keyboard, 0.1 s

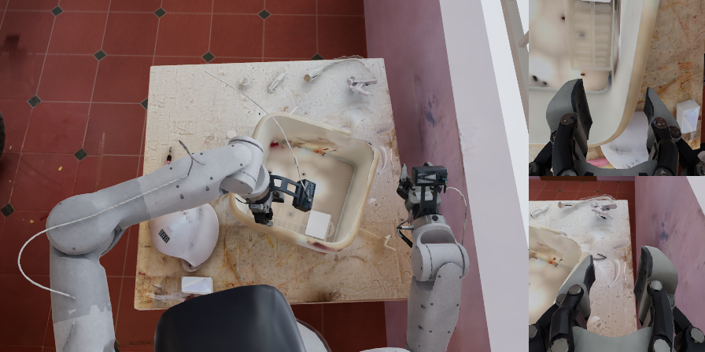R 351 986 403, -2 23 97, 100 0 3, 41. L 9 1039 305, 26 96 -13, -20 -8 -98, 56. Camera 1206, -1 93 36, 100 1 0

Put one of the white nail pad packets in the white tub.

R> x1 L> a11 s9 x1
